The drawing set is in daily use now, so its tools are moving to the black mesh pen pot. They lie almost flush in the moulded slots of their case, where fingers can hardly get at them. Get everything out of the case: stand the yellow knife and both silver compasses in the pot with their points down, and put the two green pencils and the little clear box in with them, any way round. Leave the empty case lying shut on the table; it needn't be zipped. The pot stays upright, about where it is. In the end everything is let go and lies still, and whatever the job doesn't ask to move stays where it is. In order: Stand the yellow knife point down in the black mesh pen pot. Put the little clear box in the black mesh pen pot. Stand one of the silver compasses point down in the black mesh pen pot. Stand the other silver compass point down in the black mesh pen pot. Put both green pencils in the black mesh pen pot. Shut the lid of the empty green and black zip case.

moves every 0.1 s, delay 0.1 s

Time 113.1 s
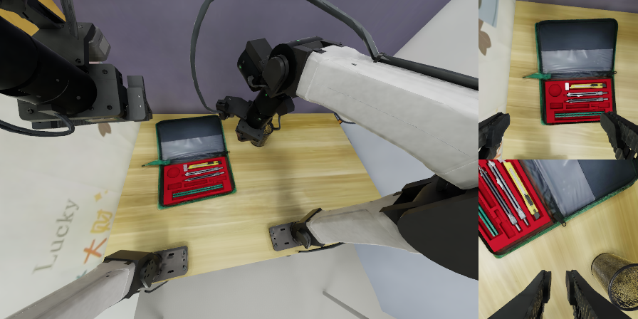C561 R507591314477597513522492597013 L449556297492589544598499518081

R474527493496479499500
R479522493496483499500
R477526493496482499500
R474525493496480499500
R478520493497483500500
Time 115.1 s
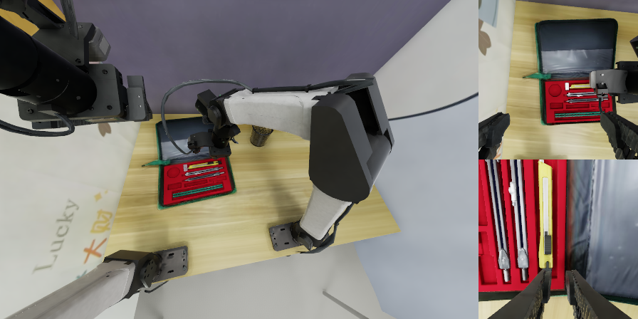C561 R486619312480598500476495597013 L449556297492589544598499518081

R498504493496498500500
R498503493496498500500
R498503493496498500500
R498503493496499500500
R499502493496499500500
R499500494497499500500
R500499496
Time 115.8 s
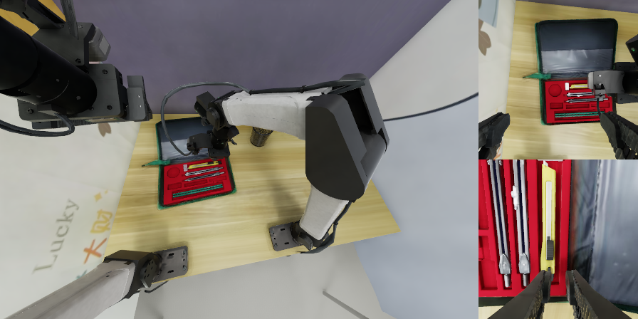C561 R485620310480598497475498597013 L449556297492589544598499518081

R500499498
hold
hold
hold
hold
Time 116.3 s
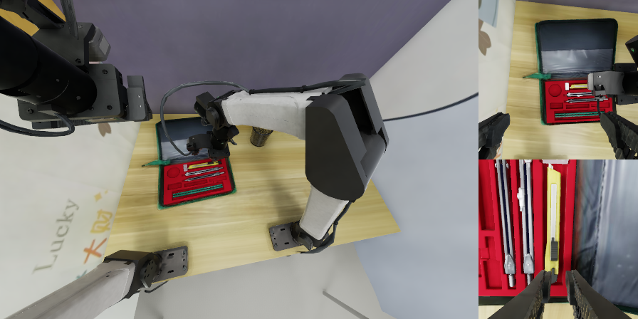C561 R485620309480598496474499597013 L449556297492589544598499518081

R497502499
R495505498
R493507496
R491507497
R491507498
R492507499501503500500
R494506500501503500500
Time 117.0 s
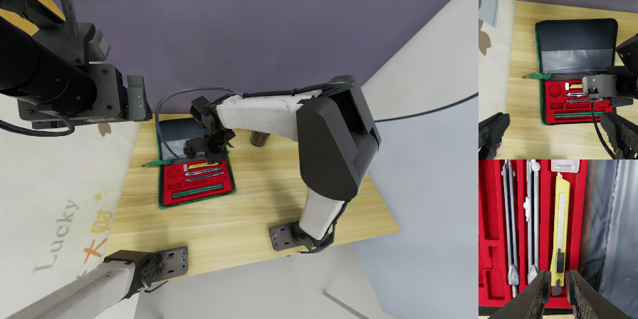C561 R483622307481598495473500596013 L449556297492589544598499518081

R496507501501503500500
R498509503501503500500
R499509504
R500509503
R501506502
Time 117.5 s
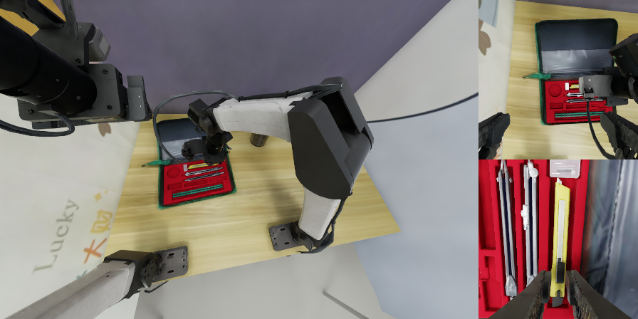C561 R481624307480598495473500596013 L449556297492589544598499518081

R502504502
R502504501
R502504501
R502504501
R503504500
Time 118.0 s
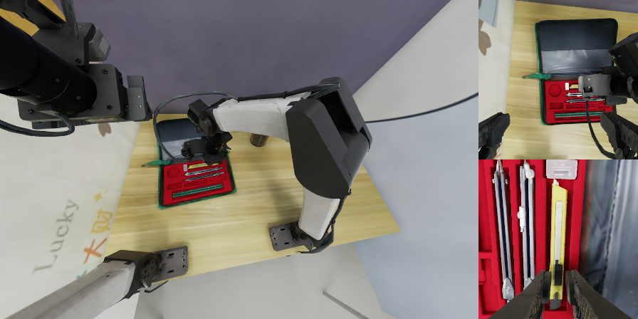C561 R481625308480598495474499597013 L449556297492589544598499518081

R503504500
R503502501
R502500501
R501500501
hold
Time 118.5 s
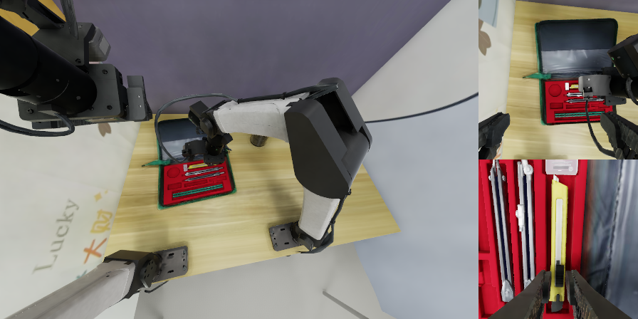C561 R481626307480598496475499597013 L449556297492589544598499518081

R501501501
R502503500
R501504500
R501504500
R500504500
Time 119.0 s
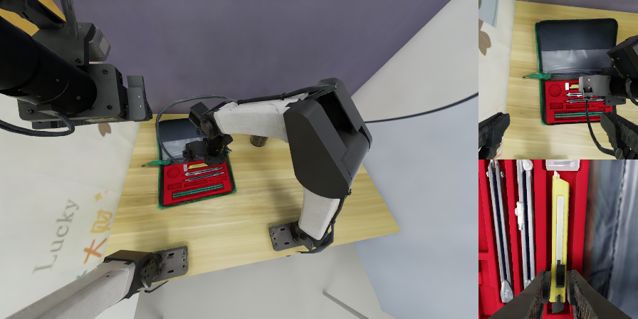C561 R482626307481598496475499597013 L449556297492589544598499518081

R500506500
R500506500
R501506499
R501506499
R501506499
R501505499
R501506499
R501506499
R501506499
R501505499500500500495
R501504499500499500495
R501500499500499500494
R501495498499499499495
R501488499499499499495
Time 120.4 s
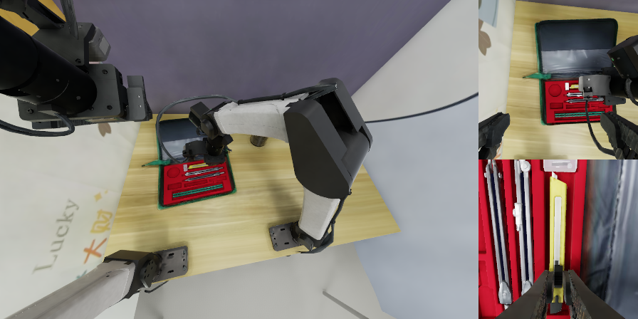C561 R481626307480598496476499597007 L449556297492589544598499518081

R500481499500499500495
R500473500500500500505
R499465500
R499468501
R499473501
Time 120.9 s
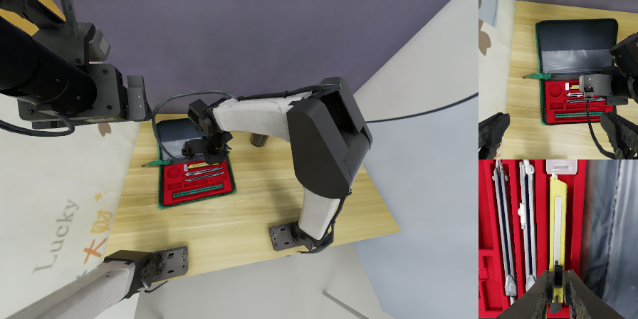C561 R482623307482598495476500597007 L449556297492589544598499518081

R499479500
R499482501
R498483502
R497482503502499503500
R496484503502499503500
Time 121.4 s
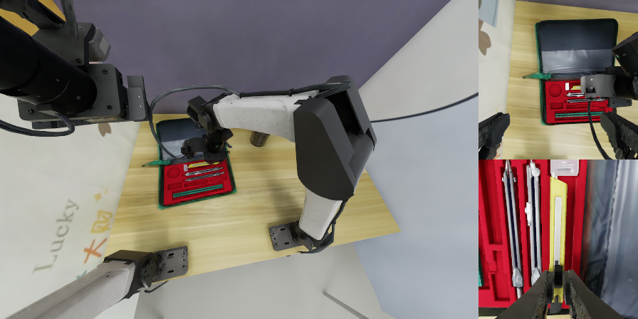C561 R482620307482598495476501597007 L449556297492589544598499518081

R497488502
R498495500
hold
R500502499
R499502500
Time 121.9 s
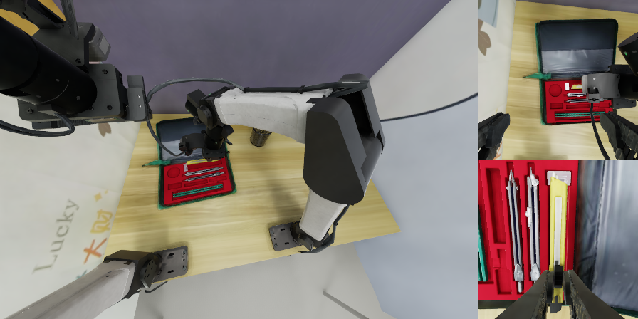C561 R482617307481598496476499597007 L449556297492589544598499518081

R499502500
R499502499
R499502499
R499502500
R499502500
R499502500
R499502500
R499502500
R500502500
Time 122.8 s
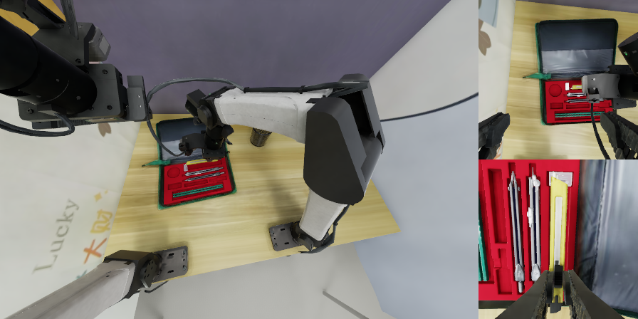C561 R481616307480598496475499597007 L449556297492589544598499518081

R500502500
hold
R500502500
hold
R509485506502499495500
R518468511505498489500
R529457516507497483500
R542457518508497478500
R555466517508497472500
R563472516507496469500
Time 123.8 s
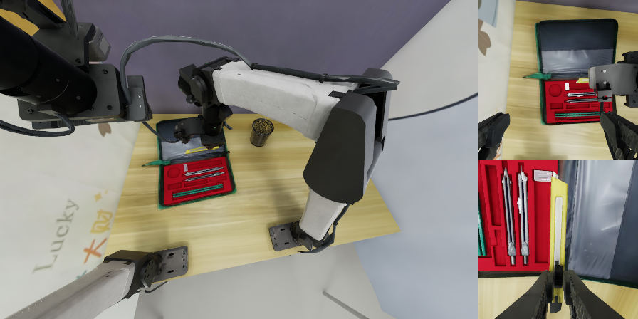C561 R487600316493599508471490595007 L449556297492589544598499518081

R562478516507496469500
R560481516507496470500
R552485514505497474500
R550485515506497476500
R550483517507496476500
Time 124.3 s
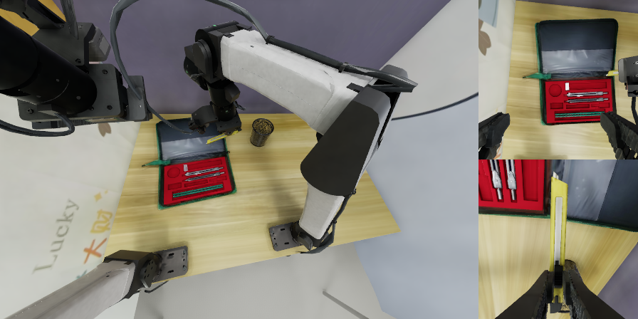C561 R501593322515597517466489593007 L449556297492589544598499518081

R547484516507496478500
R547481518508496478500
R548480520509496478500
R544480518509497479500
R546478520509497478500
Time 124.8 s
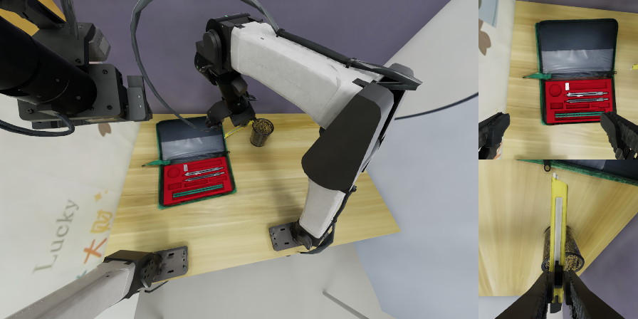C561 R515589330534590527460488591007 L449556297492589544598499518081

R548476520509496477500
R544477517507496479500
R546478518507496478500
R544480518507496478500
R542482517506496478500
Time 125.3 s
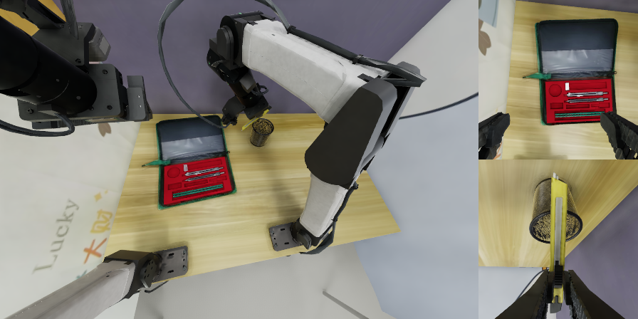C561 R529585339551578535455490589007 L449556297492589544598499518081

R532485511505497483500
R528487510505497486500
R525490508505498488500
R526490508505498488500
R525488508505499489500
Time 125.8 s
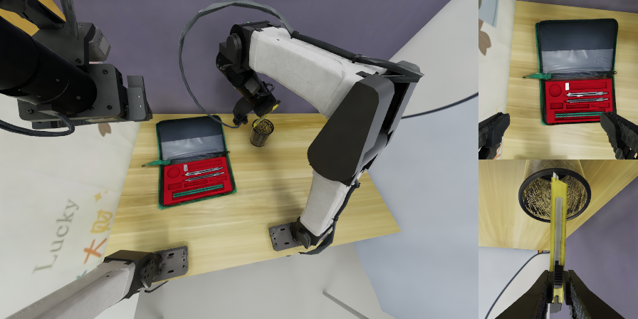C561 R536587343559571538451494587007 L449556297492589544598499518081

R522485506506499491500
R520485505506499491500
R519486503505499492500
R519486504505499492500
R519487504504499492500
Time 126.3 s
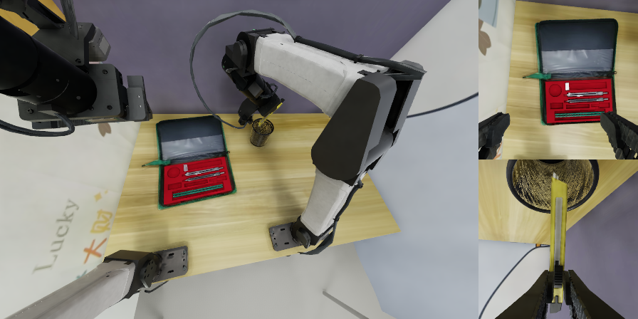C561 R539587345561568540450494586007 L449556297492589544598499518081

R517486502504500492500
R514486500504500493500
R512486498504500494500
R511487497503500494500
R511486496503500494500
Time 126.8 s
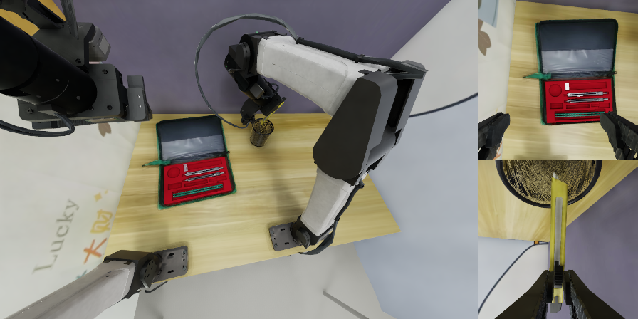C561 R541587347562566542449494586007 L449556297492589544598499518081

R511486496503500494500
R510487497503500495500
R507491498502501497500
R504497499
R502501500
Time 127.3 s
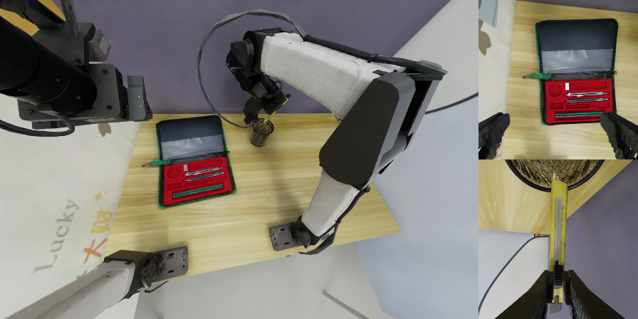C561 R543583346565562544449493586007 L449556297492589544598499518081

R501502499
R501502499
R500502499
R500502499
R499502500
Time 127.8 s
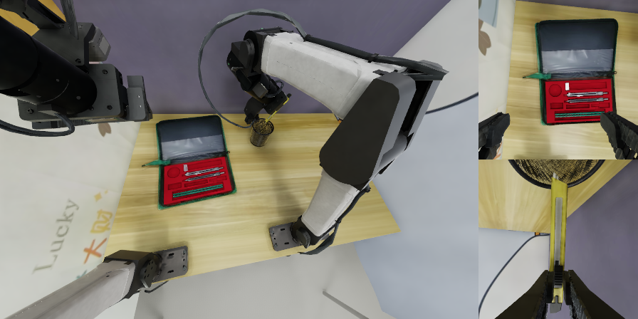C561 R544583346565562543449494586007 L449556297492589544598499518081

R499502500
R499502501
R499502501
R499502501
R499502501
R499502501
R499502501
R499502501
R499502501
R499502501
R499502501
R499515502
R500528503
R500540503
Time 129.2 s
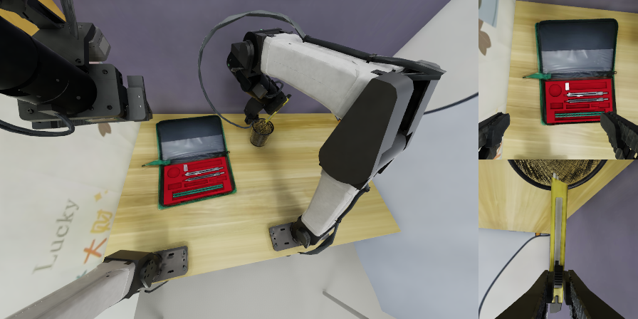C561 R544587346566562543450494586008 L449556297492589544598499518081

R500542503
R498529504
R494524504
R492520503
R492520501
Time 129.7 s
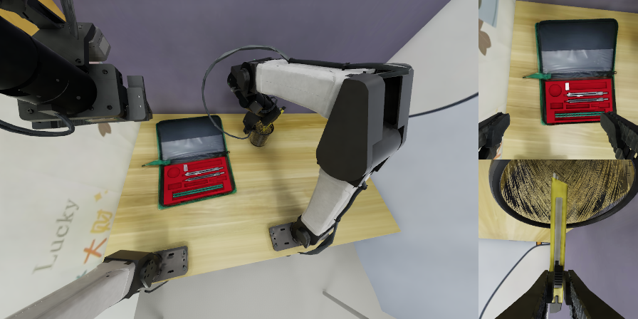C561 R544598346566562542450494587008 L449556297492589544598499518081

R492520498
R492517497
R491514497
R492513497
R494511497
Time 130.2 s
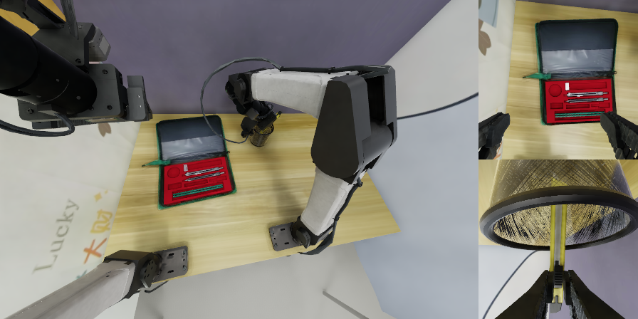C561 R542603346566562542451493587008 L449556297492589544598499518081

R494511496
R494511496
R493512496
R494511496
R496508497499498499514
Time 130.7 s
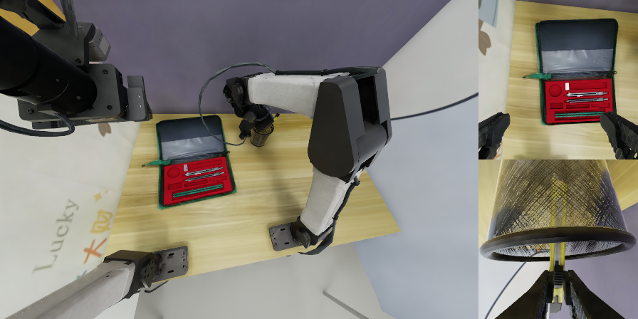C561 R541606346566562542451493587009 L449556297492589544598499518081

R497506497499498499511
R497504497499498499507
R497504497
R498504497
R498503497
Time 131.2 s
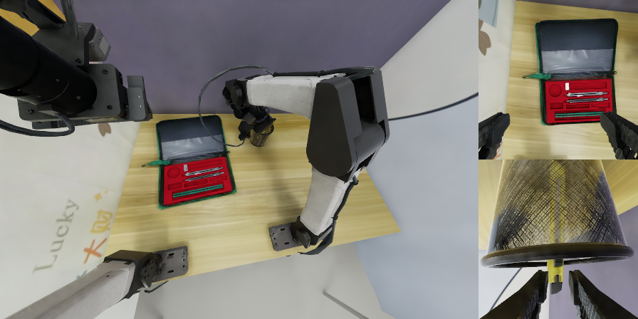C561 R540607346565562543450493586019 L449556297492589544598499518081

R499501498
hold
hold
hold
hold
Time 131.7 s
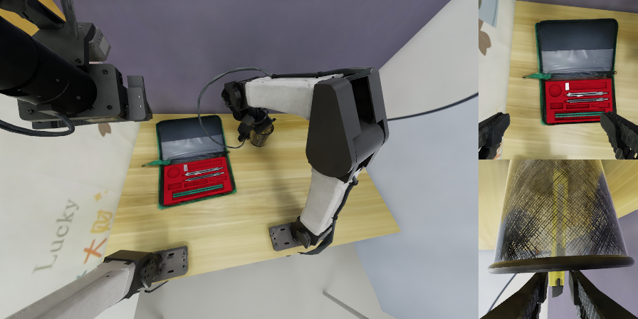C561 R540607345565562543449494586019 L449556297492589544598499518081

R496493497500501500500 L493498487502499500500
R491487494 L487496474505498501500
R488482493501501501500 L483494466507497501500
R486481493502503503500 L481490462509496502500
R486482491503505505500 L480491463509496502500
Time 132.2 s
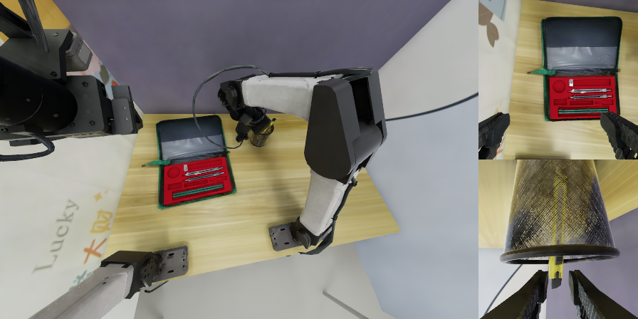C561 R536604343565563544449493585019 L445553286490586550598498522081

R488484490503507506500 L482496467506497502500
R485488489503509509506 L482497466505498502500
R484492488504511512506 L482497465505498502500
R484495488504511512500 L484498466504499502500
R481499486505513515500 L493500477
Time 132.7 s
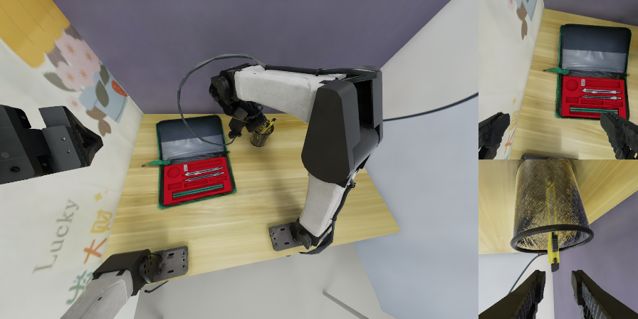C561 R530600341561566543456484588024 L437551272483580557595499530081

R477499485506515518500 L501502490500504500500
R473500484508517521500 L504505499498505499500
R471500484508518522500 L502505501498503499500
R471500484509519523500 L501505501
R471498485509520523500 L501505501
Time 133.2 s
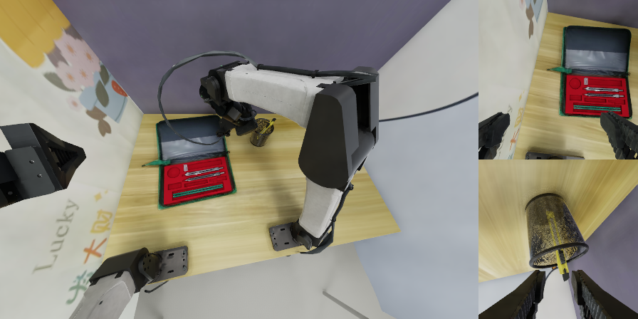C561 R520602335553575539474470592024 L437550269484579560596499527081

R470498485510520524500 L500504501
R469496486510520525500
R469495486511520525500
R469494487512520526500
R469495487512521526500
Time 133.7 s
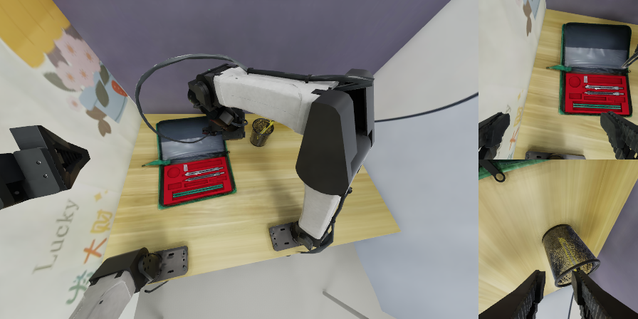C561 R509604329542583537501459591024 L437551269485580558596499527081

R468496487511521527500
R467497488510521527500
R467497488509522527500
R465496488506523526500
R465496488504524526500
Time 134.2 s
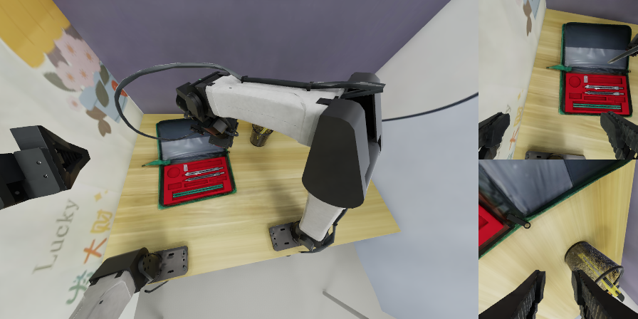C561 R499606324529588537530455584024 L437551269485580558596499527081

R464497487501524525500
R463498488500524525500
R461499489498524525500
R460501489497524525500
R460504489496525524500
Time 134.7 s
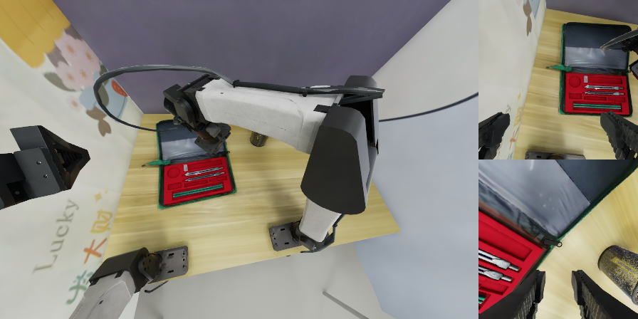C561 R487607317514595529562469572024 L437551269485580558596499527081

R460506488495524524500
R459506489495524524500
R458506489495524524500
R459508489495524524500
R460511488494524523500
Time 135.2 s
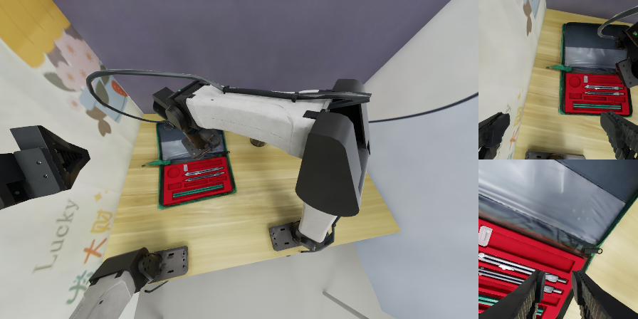C561 R477609313500598522582488556024 L437551269485580558596499527081

R461516487494523522500
R462516488494521520500
R467513491496517517500
R471512494497513514500
R475510497498510511500
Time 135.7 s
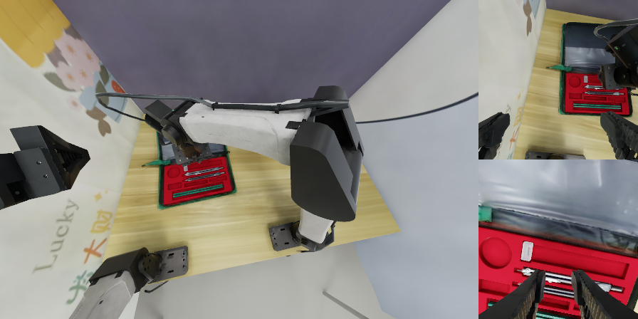C561 R467615307486597518592507538024 L437551269485580558596499527081

R477510498498508509500
R480510498498507508500
R483508498498506507500
R485506499499505506500
R485506499499504506500
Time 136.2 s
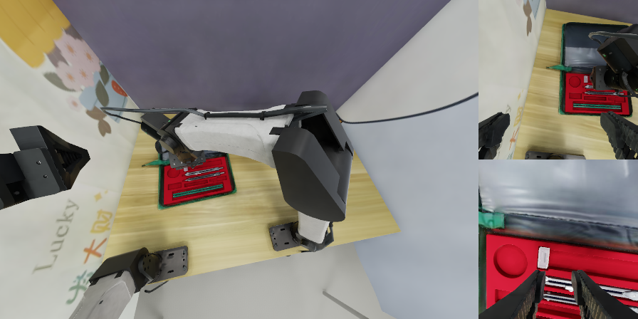C561 R463618306482597517594511533024 L437551269485580558596499527081

R486507498499504505500
R486508498499504505500
R489506499499503504500
R491503500499503504500
R493501501499502504500
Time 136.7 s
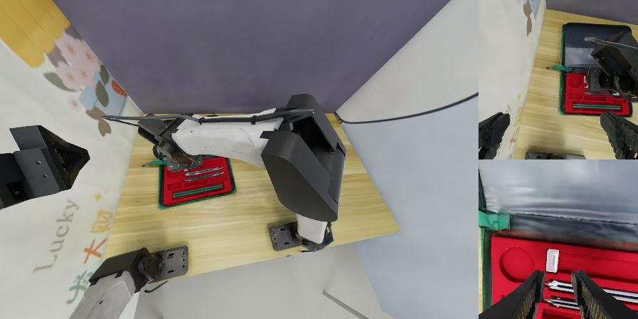C561 R461620305481597517594513531024 L437551269485580559596499527081

R493501502499502504500
R494501501499502503500
R494500502499502503500
R495500502499502503500
R496500501
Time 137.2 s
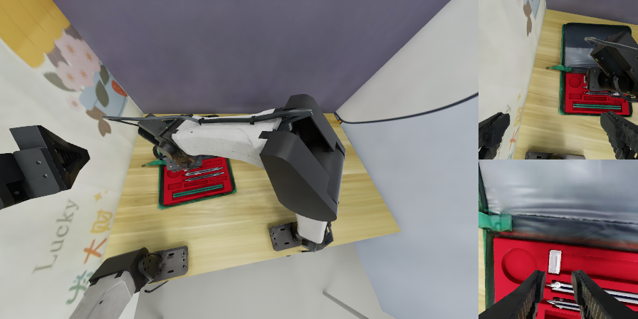C561 R460621304480596517594515530024 L437551269485580559596499527081

R497499501
R498499501
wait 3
R499503502
R498507503
R497509503501501500500
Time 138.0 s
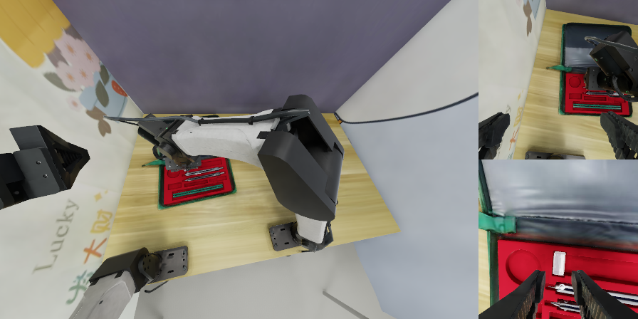C561 R459622305478596516594516529024 L437551269485580559596499527081

R497507502
R498506502
R499506502
R500508502
R502510501
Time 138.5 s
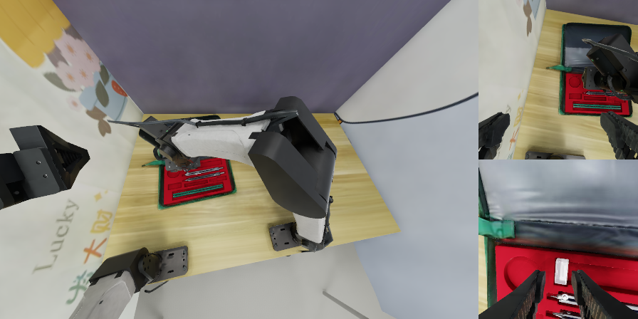C561 R457624305477596517594518528024 L437551269485580559596499527081

R503508500
R504505500
R503503500
R503503501
R504503500
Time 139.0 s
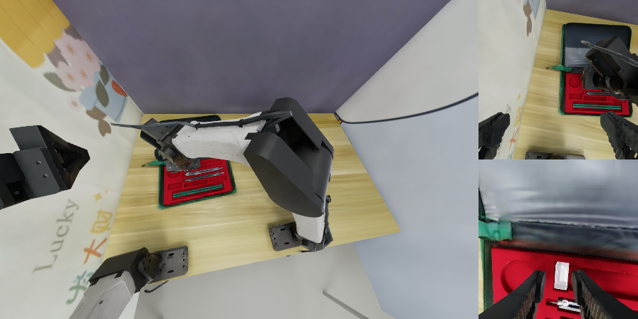C561 R457625305477596517594518528024 L437551269485580559596499527081

R504503500
R503502500
R502500501
hold
R502501501
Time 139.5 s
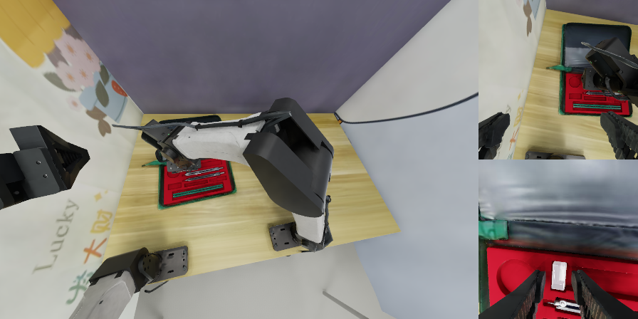C561 R458626305478596517595517528024 L437551269485580559596499527081

R502502501
R502504500
R501504500
R500504500
R501504500
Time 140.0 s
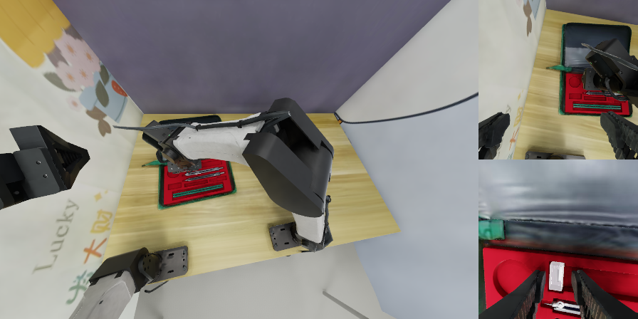C561 R458627305478596517595516528024 L437551269485580559596499527081

R501504500500500500495
R501504500500500500495
R501504500500500500494
R502504500500500499494
R503504500500500499494
R504505500500500498494
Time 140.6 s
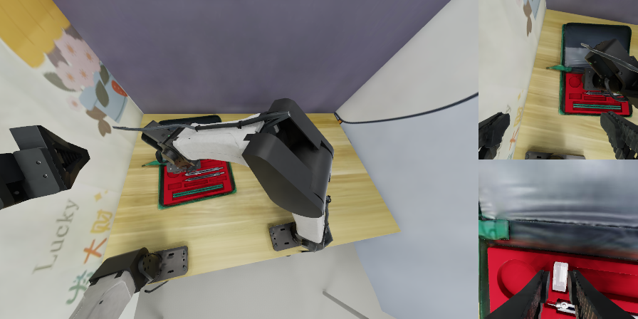C561 R457627305477596517594518528015 L437551269485580559596499527081

R505505500500500498495
R505505500500500498495
R504505500499500498495
R504505500499500498495
R504505500499500499495
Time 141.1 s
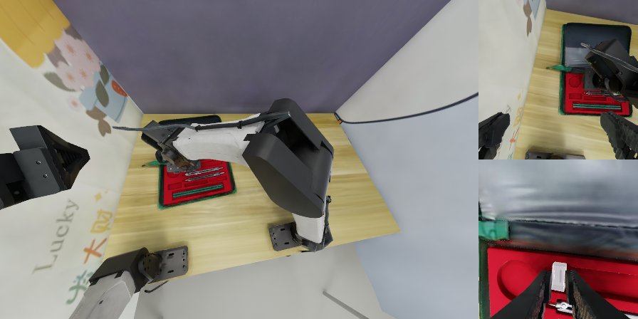C561 R458626305477596518594517528012 L437551269485580559596499527081

R502500500499500499507
R500496499
R500489499
R500482499
R499473500
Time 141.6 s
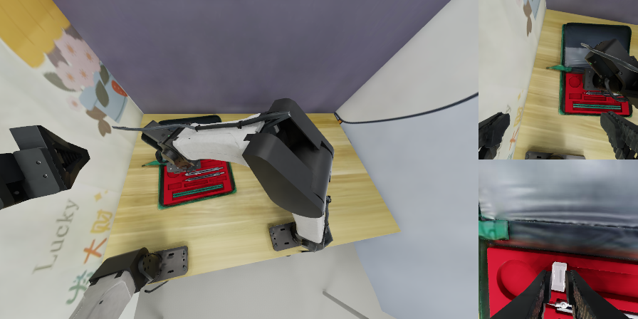C561 R458626305479596517595516528012 L437551269485580559596499527081

R497466501
R497469501
R498474501
R499479500
R498480501
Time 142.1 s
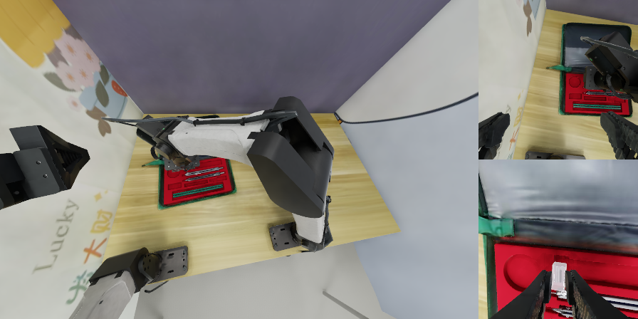C561 R459623305481597516595514528012 L437551269485580559596499527081

R496479502502500503500
R495479502502500503500
R495479502502500503500
R495483502502500503500
R498491501
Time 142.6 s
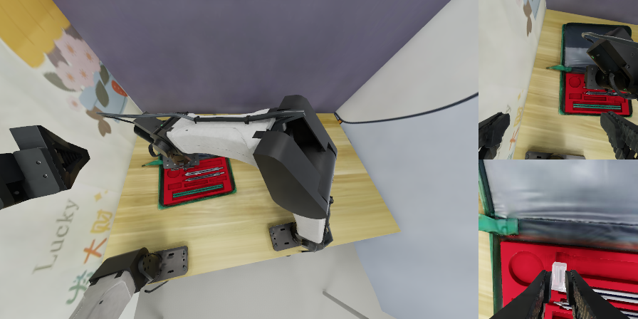C561 R457618305479596517595516528012 L437551269485580559596499527081

hold
R501504499
R501504500
R501504500
R500504500
R500503499
R500503500
R500503500
R500503500
R500503500
R500503500
R500503500
R500503500
R500503500
R500503500
R500503500
R500502500
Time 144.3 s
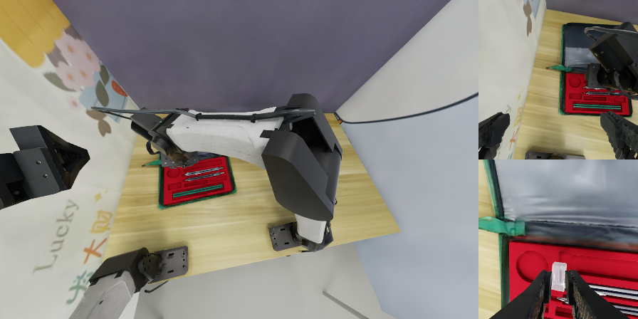C561 R458617305479596517595516528012 L437551269485580559596499527081

hold
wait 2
R516487508500499499500
R533473516500497497500
R543468520500496496500
R547463520500494497500
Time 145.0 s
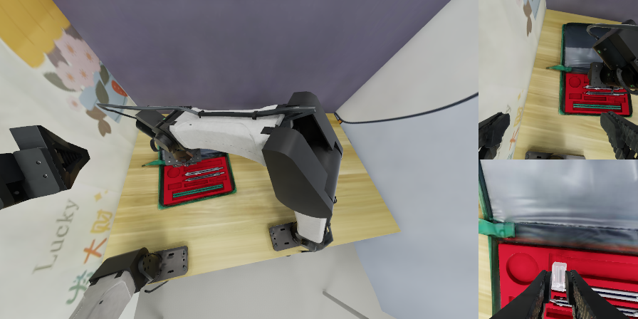C561 R466614312483597518595512527012 L437551269485580559596499527081

R544465514500492498500
R530478502498492498500
R532486501497492497500
R535488503497492496500
R542485506497492496500
